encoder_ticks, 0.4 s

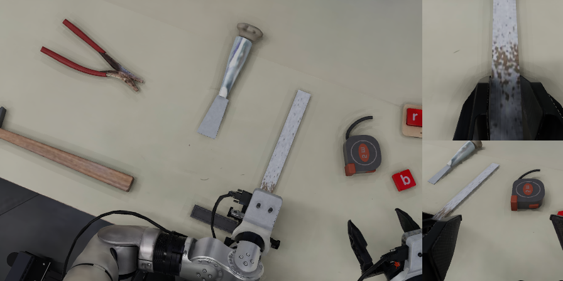R joints 3 -47 -19 -22 44 40 38, 288 -197 106, 71 59 -37, 57 -80 -17, 82. L joints -38 12 -67 -9 -73 13 87, 266 -21 11, 76 -1 -65, -3 -100 -2, 25. Camera 104 12 941, 25 9 -96, 36 -93 0
2084,1514,1828,1801,2548,2499,2480,82,1613,2183,1281,1948,1221,2198,3033,25

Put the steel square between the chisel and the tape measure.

2084,1514,1828,1801,2548,2499,2480,82,1616,2173,1291,1953,1237,2193,3031,0
